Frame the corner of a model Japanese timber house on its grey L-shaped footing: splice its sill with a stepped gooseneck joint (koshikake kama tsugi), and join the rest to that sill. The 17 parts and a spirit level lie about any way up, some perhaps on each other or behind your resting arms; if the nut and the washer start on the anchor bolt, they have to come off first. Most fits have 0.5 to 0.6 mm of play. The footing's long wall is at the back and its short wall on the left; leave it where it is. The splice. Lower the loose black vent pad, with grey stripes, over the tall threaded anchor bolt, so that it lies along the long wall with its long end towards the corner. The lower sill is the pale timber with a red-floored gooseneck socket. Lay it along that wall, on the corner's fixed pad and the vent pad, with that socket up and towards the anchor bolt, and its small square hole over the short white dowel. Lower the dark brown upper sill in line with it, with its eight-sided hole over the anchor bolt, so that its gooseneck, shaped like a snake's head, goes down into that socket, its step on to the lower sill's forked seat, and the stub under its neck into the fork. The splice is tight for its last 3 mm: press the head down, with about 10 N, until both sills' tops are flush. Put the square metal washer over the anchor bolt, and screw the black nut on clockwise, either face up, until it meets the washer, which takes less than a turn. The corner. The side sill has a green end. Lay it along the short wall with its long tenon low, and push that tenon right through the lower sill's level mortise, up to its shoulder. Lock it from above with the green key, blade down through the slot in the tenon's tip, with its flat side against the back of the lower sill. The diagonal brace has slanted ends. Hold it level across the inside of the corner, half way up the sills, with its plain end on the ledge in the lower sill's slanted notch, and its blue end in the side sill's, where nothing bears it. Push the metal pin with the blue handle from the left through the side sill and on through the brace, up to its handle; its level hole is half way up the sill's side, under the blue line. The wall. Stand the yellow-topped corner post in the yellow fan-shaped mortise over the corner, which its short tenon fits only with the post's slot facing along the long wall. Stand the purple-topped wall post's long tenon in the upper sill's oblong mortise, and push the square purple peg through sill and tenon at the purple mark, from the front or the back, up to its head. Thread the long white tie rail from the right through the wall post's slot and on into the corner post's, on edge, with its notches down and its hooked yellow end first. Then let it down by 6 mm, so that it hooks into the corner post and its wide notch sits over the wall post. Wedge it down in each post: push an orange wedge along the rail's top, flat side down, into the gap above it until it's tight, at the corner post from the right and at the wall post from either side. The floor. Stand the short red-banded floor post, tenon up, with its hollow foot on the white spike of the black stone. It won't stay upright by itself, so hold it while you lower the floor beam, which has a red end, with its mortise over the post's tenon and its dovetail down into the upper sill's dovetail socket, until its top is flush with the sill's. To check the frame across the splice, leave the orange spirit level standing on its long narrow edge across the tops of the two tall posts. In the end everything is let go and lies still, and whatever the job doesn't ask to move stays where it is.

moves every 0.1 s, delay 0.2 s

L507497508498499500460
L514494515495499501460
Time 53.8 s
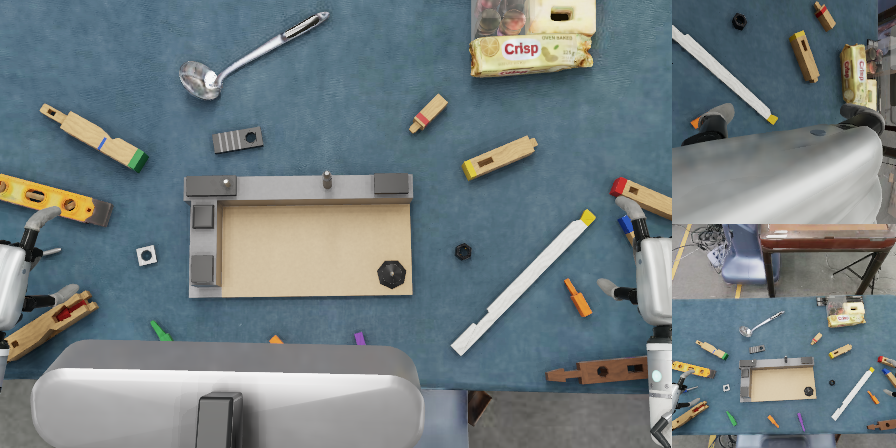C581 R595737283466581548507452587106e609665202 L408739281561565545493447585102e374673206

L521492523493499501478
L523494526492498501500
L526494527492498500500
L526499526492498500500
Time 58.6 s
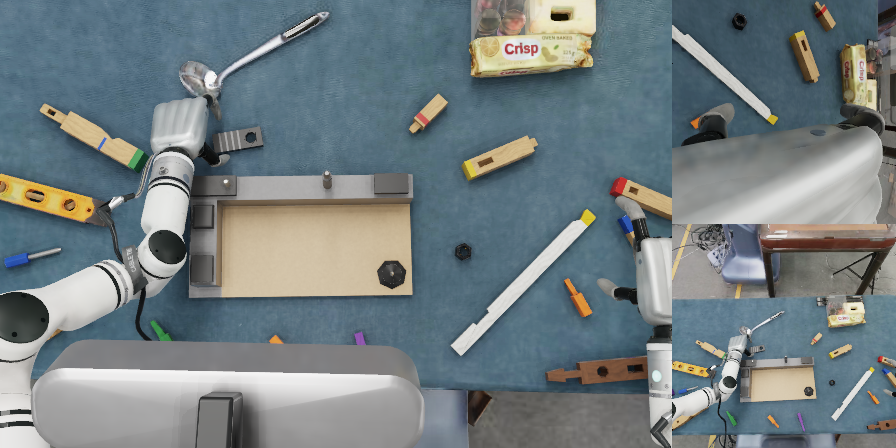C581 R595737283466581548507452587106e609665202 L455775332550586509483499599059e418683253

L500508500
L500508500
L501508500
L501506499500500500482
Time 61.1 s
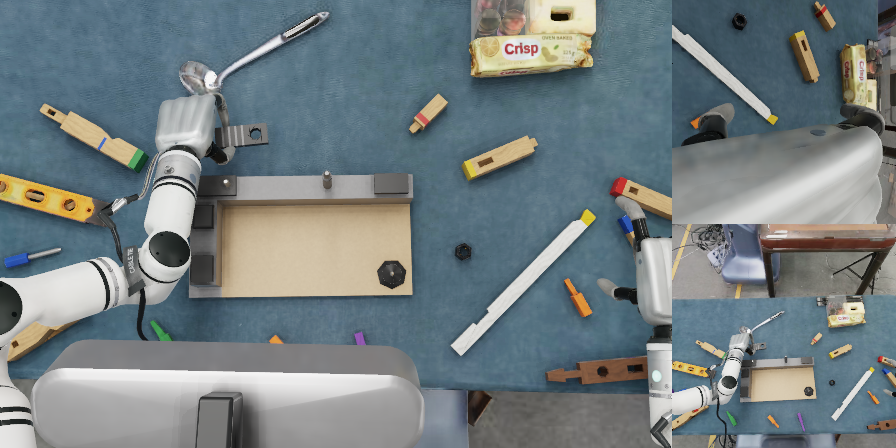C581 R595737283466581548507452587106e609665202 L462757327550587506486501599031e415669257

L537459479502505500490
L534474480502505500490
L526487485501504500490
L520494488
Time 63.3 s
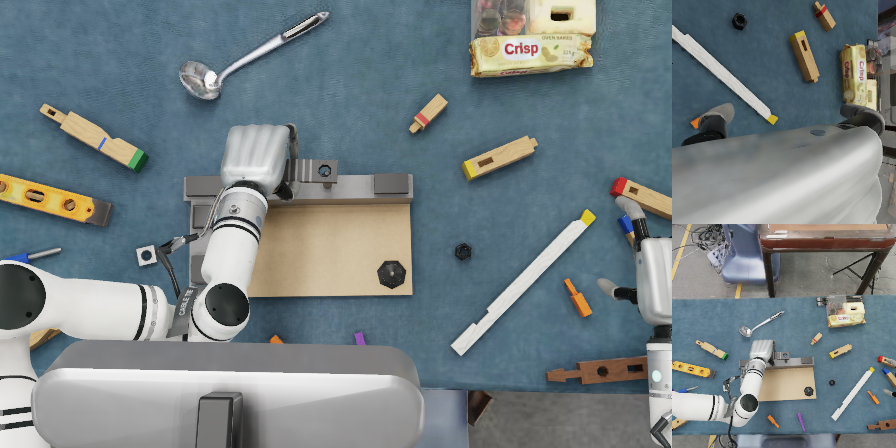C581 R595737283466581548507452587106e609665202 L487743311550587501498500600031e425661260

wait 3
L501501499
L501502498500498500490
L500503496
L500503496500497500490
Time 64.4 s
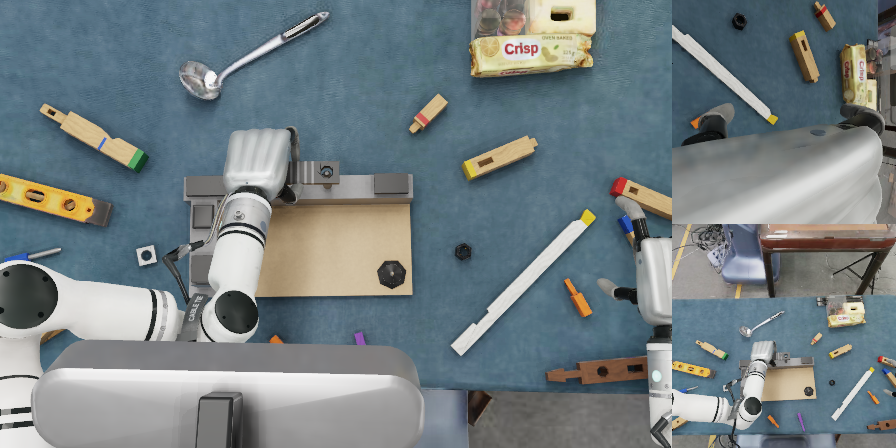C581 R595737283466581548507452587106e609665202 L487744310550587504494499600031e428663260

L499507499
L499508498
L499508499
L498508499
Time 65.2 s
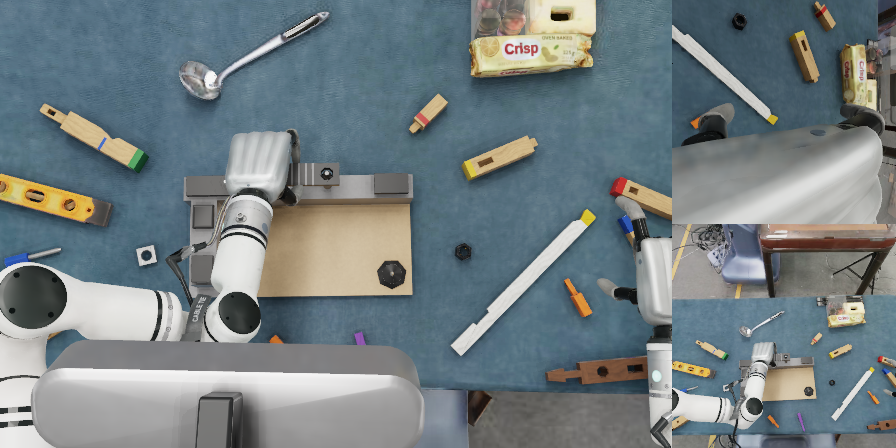C581 R595737283466581548507452587106e609665202 L487748310550587504494498600031e428666260

L499504499
L499505499
L499504499
L498504499
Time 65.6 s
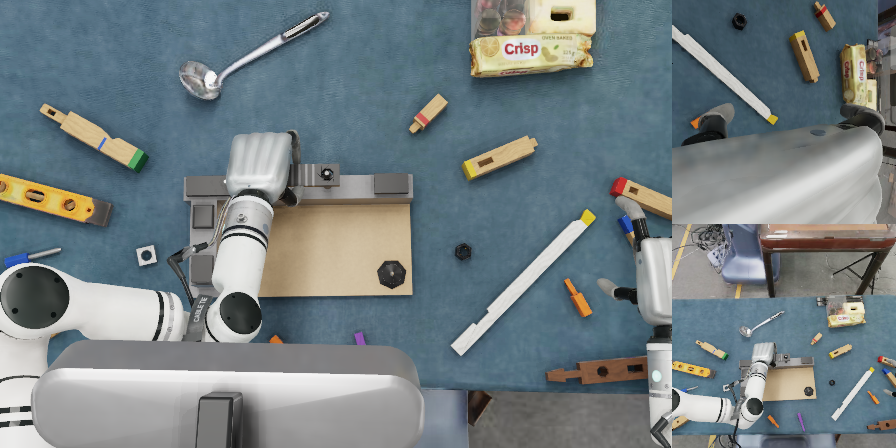C581 R595737283466581548507452587106e609665202 L487749310550587504494498600031e428666260

L499504499
L499505499
L499505499
L499506499
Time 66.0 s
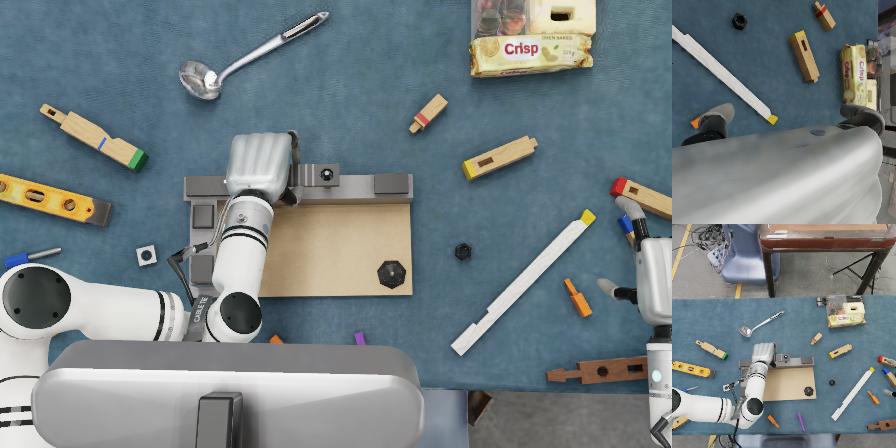C581 R595737283466581548507452587106e609665202 L487750311550587504494498600031e429667260

L499506499
L499507499
L500509499
L499510499
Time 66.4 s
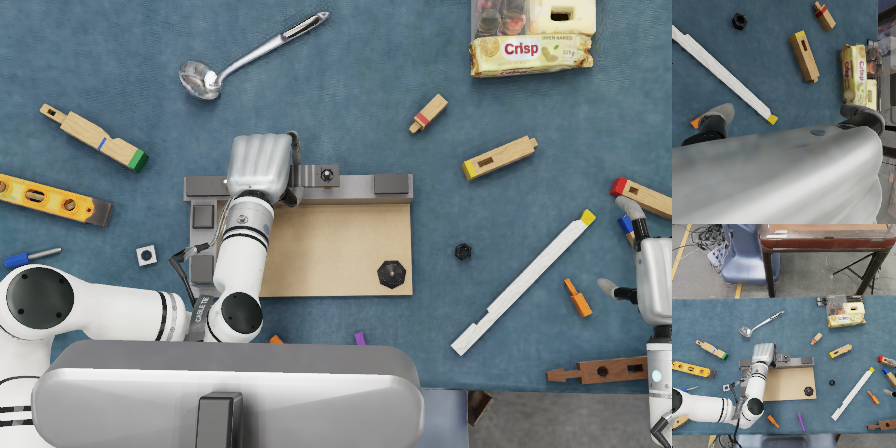C581 R595737283466581548507452587106e609665202 L487751311550587504494498600031e429668260

L499509499
L499508499
L499508499
L499509499
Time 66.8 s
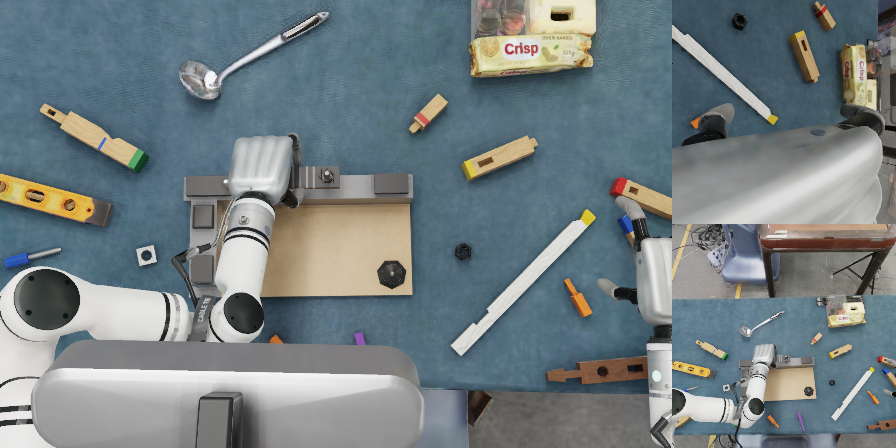C581 R595737283466581548507452587106e609665202 L487755311550587504494498600031e429671259

L499508499
L500508499
L499508499
L500507499
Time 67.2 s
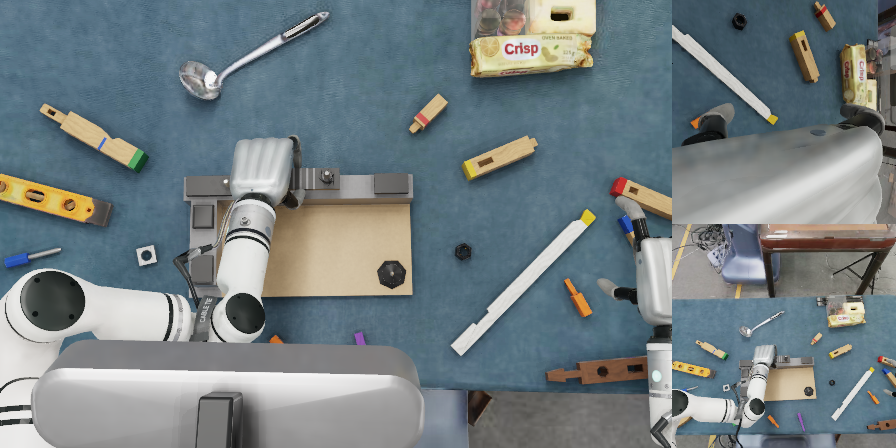C581 R595737283466581548507452587106e609665202 L487757311550587504494498600031e430672259

L500508499
L499509499
L499507499
L500507499
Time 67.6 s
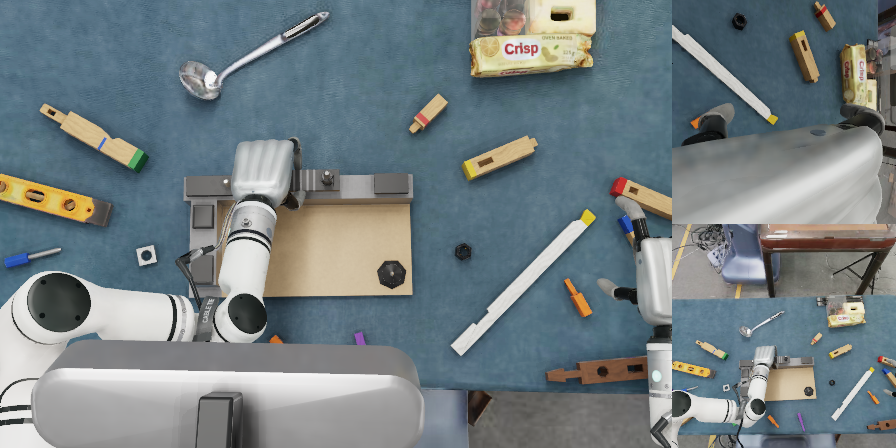C581 R595737283466581548507452587106e609665202 L487759311550587504494498600031e430674258

L500508500
L500508499
L500507499
L500508499
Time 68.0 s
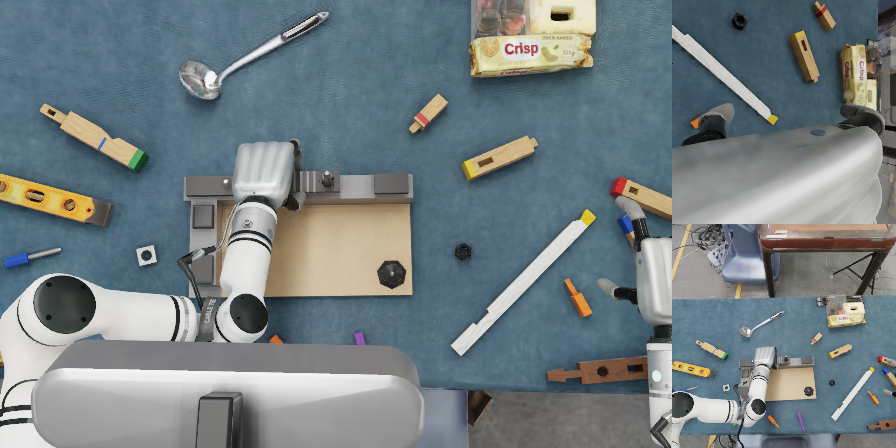C581 R595737283466581548507452587106e609665202 L487762311550587504494499600031e431676258

L500506500
L500505500
L500505499
L500504499
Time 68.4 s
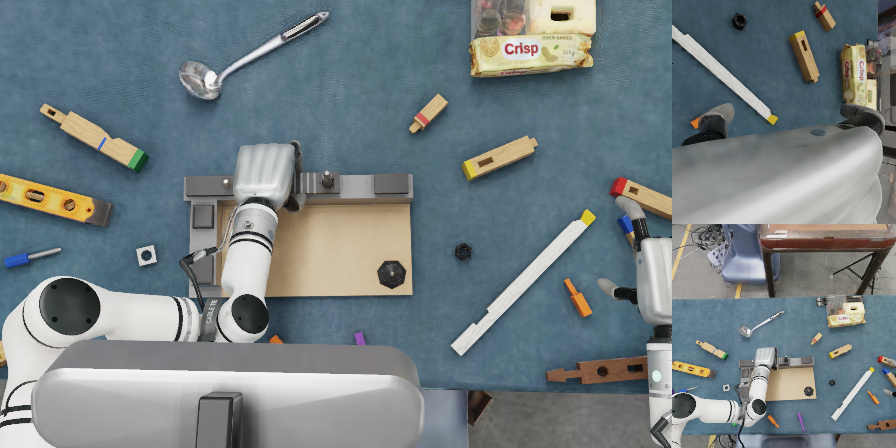C581 R595737283466581548507452587106e609665202 L487764311550587504494499600031e431678257

L500503499
L500502500
L500502500
hold
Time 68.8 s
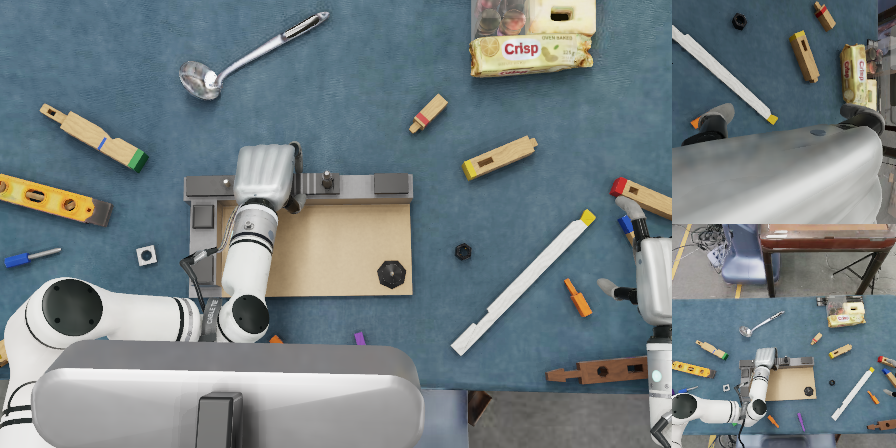C581 R595737283466581548507452587106e609665202 L487765311550587504494499600031e432678257

L500500500
hold
L500500499
L499499498
hold
L499500499500500500514
L500500500500500500506
L499501500500500500505
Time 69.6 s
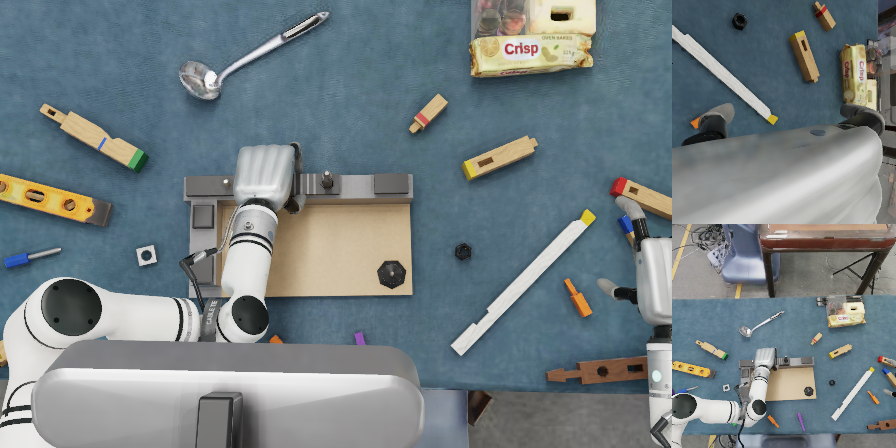C581 R595737283466581548507452587106e609665202 L487765311550587504494498600031e431678257

L499501499
hold
hold
L499500499500500500515
L499499499500500500515
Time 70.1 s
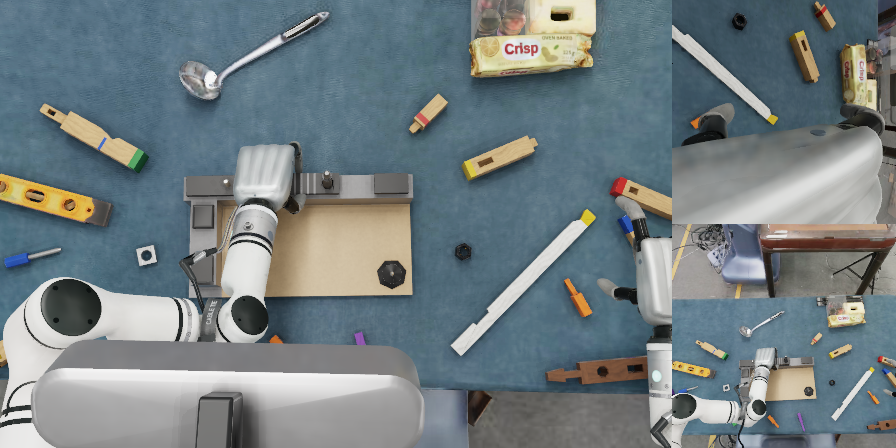C581 R595737283466581548507452587106e609665202 L487765311550587504494498600031e431678257

L499499500500500500510
L499499501500500500505
L499499501
hold
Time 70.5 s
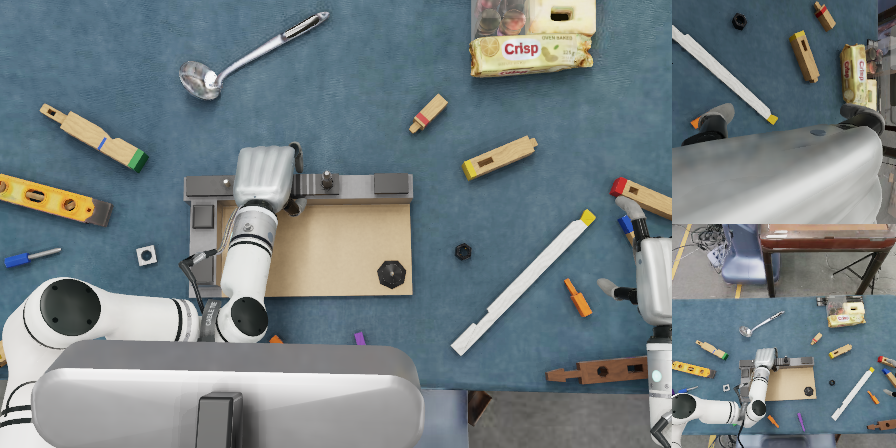C581 R595737283466581548507452587106e609665202 L487765310550587504495498600040e431678257

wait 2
L499497500
L498494500
L495483501
L493473501
L481469495500497501513
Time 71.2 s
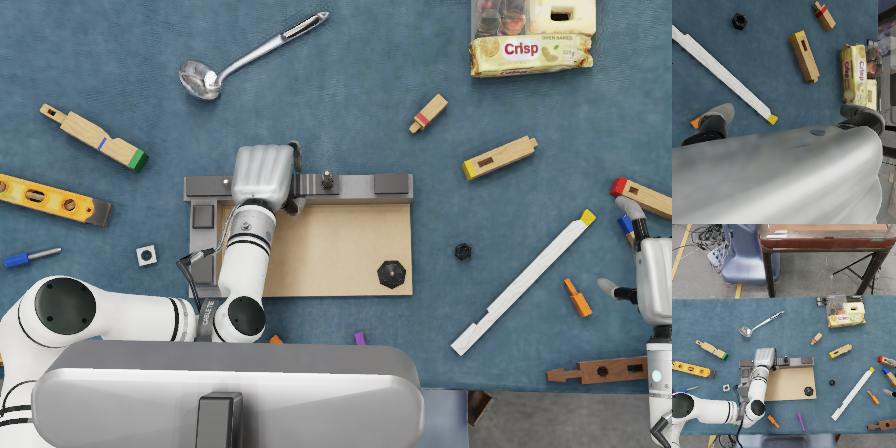C581 R595737283466581548507452587106e609665202 L486762310550587503495499600041e429675258

L472469488500496501513
L466481484500495502508
L466490485500495502500
L467495483499495502500
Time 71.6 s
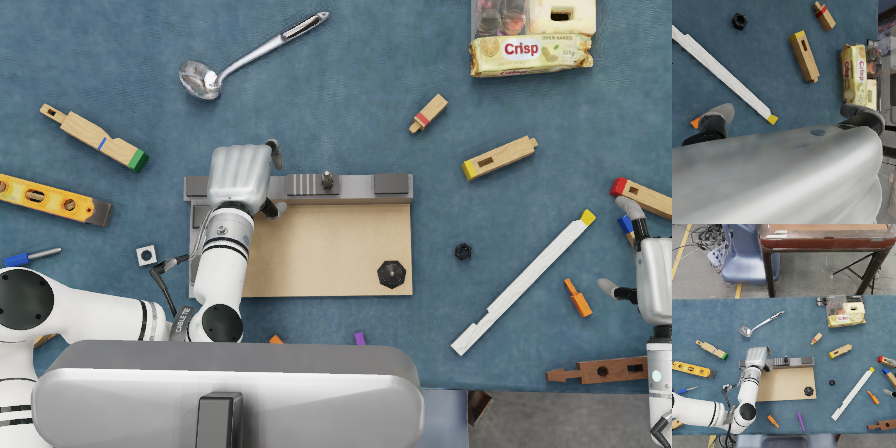C581 R595737283466581548507452587106e609665202 L477751306548587506490499599050e422668259

L478496490500497501500
L478500490500497501500
L473503486500496501500
L466505483500495502500
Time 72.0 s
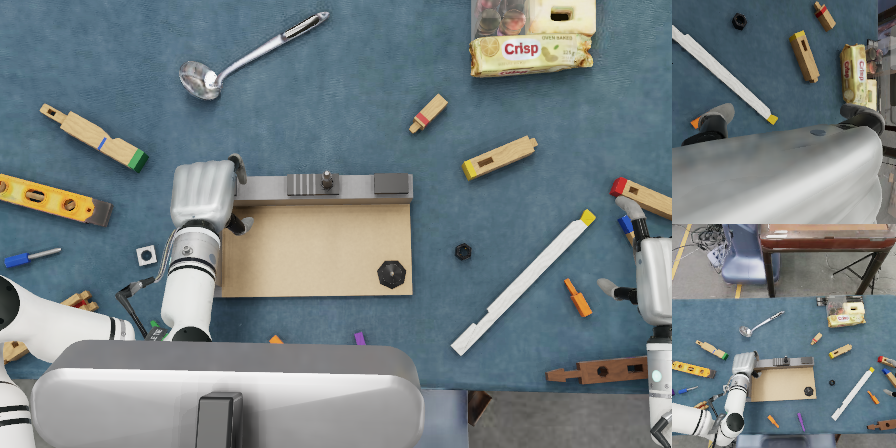C581 R595737283466581548507452587106e609665202 L467750301547588507486500599050e416667257

L478503489
L477503489500497501500
L473503487500496501500
L466506483499495502500
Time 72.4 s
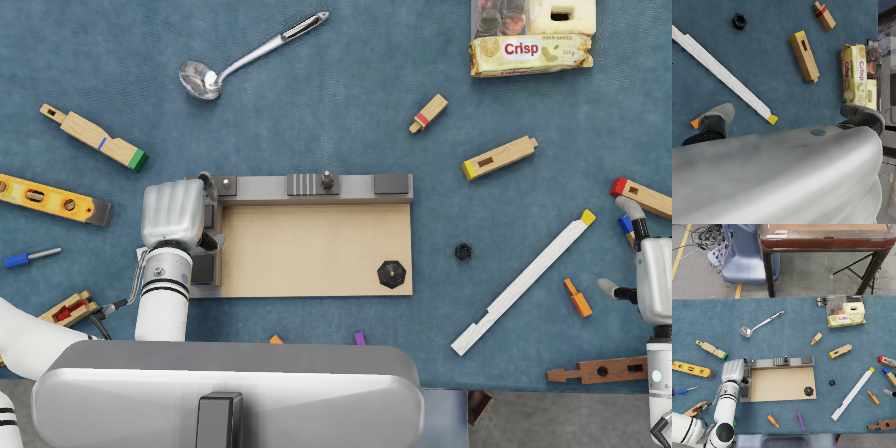C581 R595737283466581548507452587106e609665202 L457751295545589509481500598050e410668255

L478503489500497501500
L477504489500497501500
L473504486500497501500
L466506483500495502500
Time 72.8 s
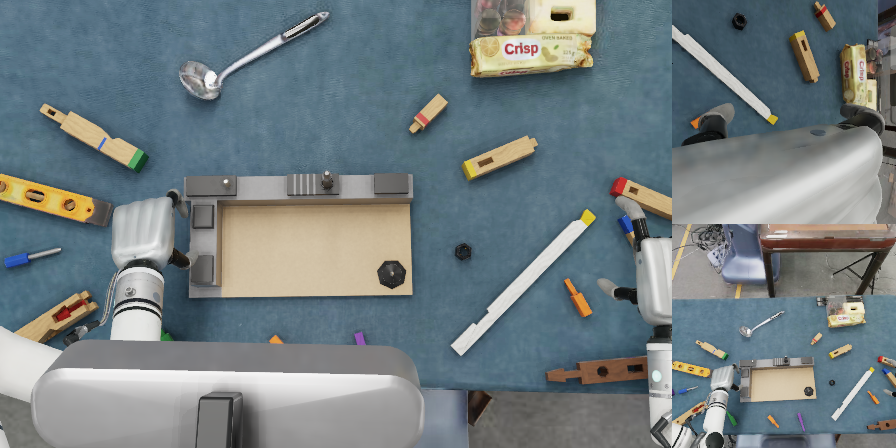C581 R595737283466581548507452587106e609665202 L447753289544589511475500597050e404669252

L477503489500497502500
L477503488500497502500
L473503486500496501500
L466506483499495502500
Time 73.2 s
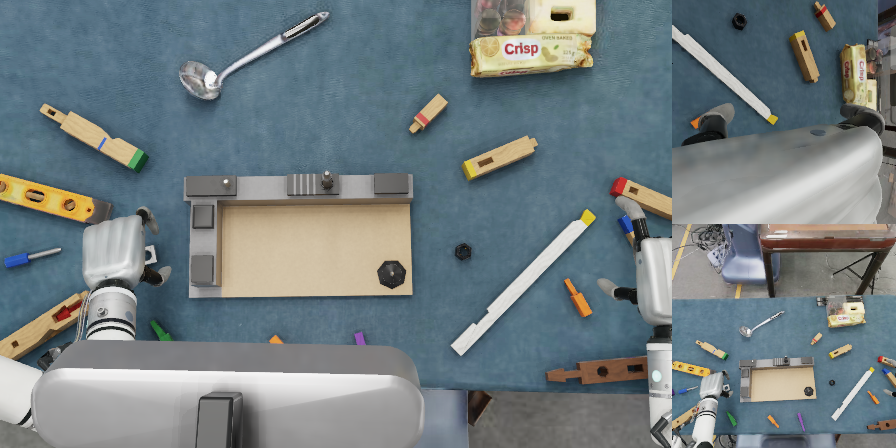C581 R595737283466581548507452587106e609665202 L436755283541590512471500596050e399671248

L478503489500497501500
L478503489500497501500
L473504486500497501500
L466505483500496502500
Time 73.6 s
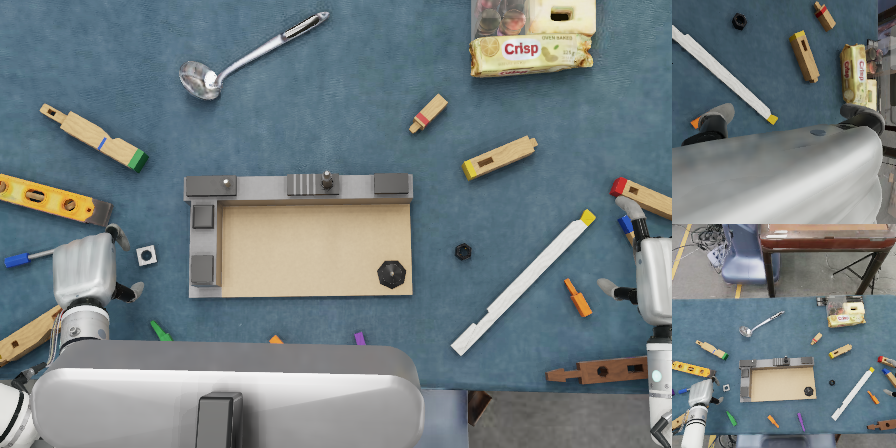C581 R595737283466581548507452587106e609665202 L426757277539591514465501594050e393671243

L478503488500497501500
L478504488499497501500
L473504487500496501500
L466506483499495503500
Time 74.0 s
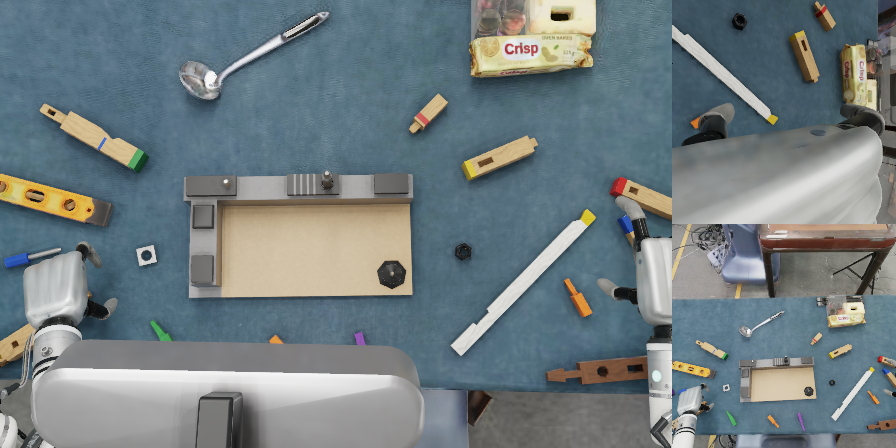C581 R595737283466581548507452587106e609665202 L415759271538591515461501592050e387671237

L477504488500497502500
L477503489500497501500
L472504486500497501500
L466506483499496502500
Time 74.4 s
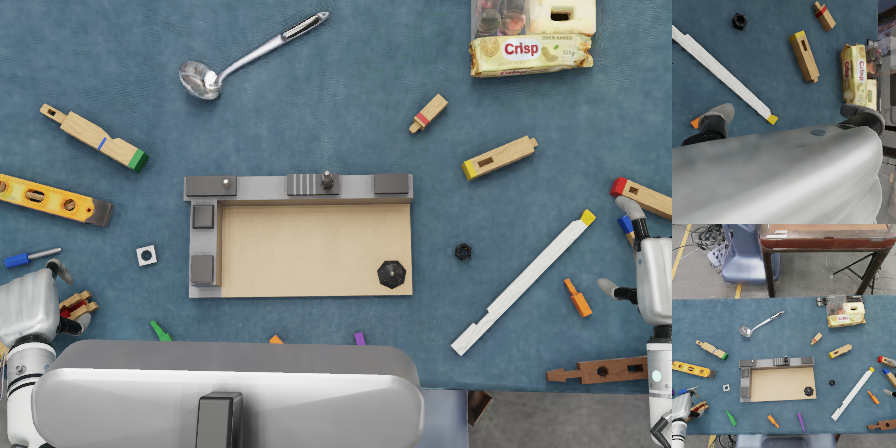C581 R595737283466581548507452587106e609665202 L405761266535592517456501590050e383670232

L477504488499497502500
L478503489500497502500
L476504488500497501500
L474505486499497502500
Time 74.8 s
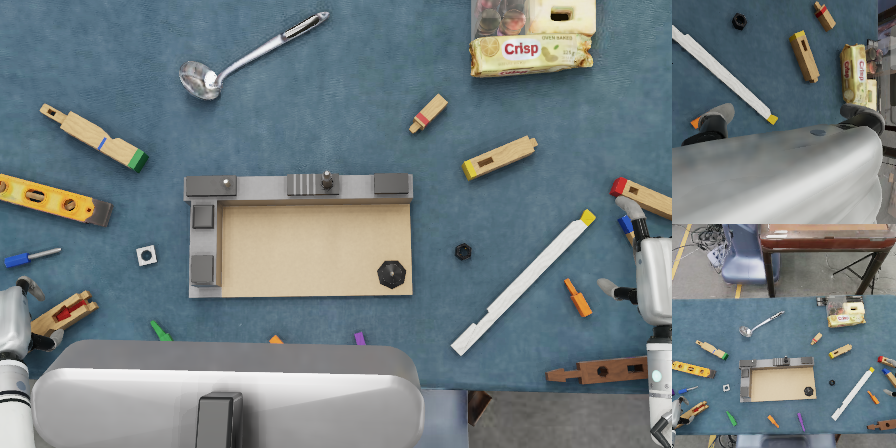C581 R595737283466581548507452587106e609665202 L394762260532593518451500587050e379668227

L480503490500498501500
L485502493
L487502494500499501500
L490501495
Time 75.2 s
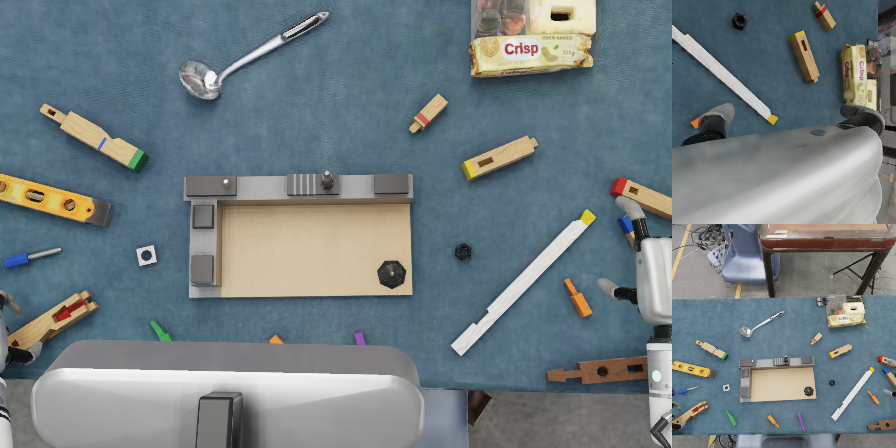C581 R595737283466581548507452587106e609665202 L386764255531593519448500585050e377667223

L491501496500499501500
L492501497
L493501497500499500500
L493501497
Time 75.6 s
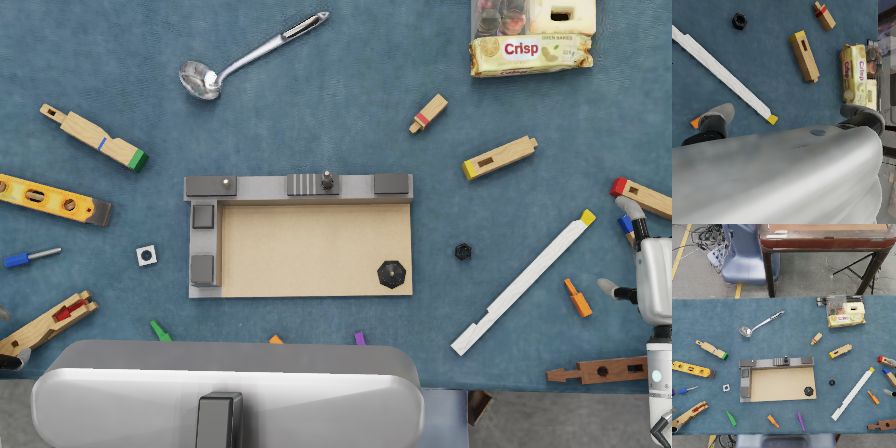C581 R595737283466581548507452587106e609665202 L382764253529594519446500584050e376667221

L494501498500499501500
L496501498
L497500499
hold
